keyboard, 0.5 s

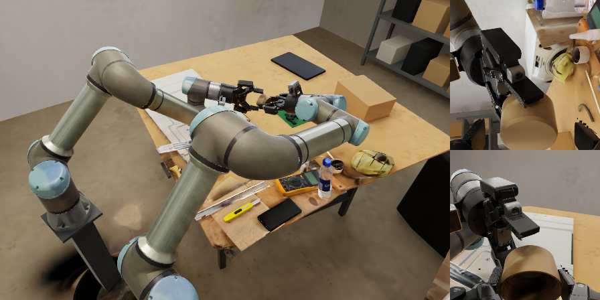R 161 734 1037, -71 37 60, 65 -1 76, 58. L 144 732 1049, 98 12 -18, -11 99 9, 87. Camera 993, 0 69 72, 100 0 0

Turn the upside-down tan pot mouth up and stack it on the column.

R> d13 r11 s11 x41 L> a12 r16 w11
